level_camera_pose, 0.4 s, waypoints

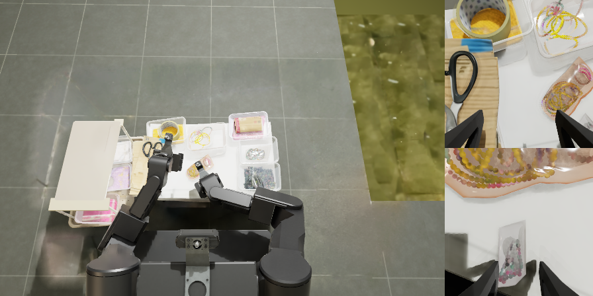R -41 1292 350, -5 99 15, 89 -3 46, 37. L -187 1170 440, 9 87 48, 99 -1 -17, 68. Camera 1311, 1 92 38, 100 -1 0
R490823338495599515589497546037 L453792360509587548599499483068

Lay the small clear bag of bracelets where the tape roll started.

R492802337492589546596495526060 L453793360509587548599499483068
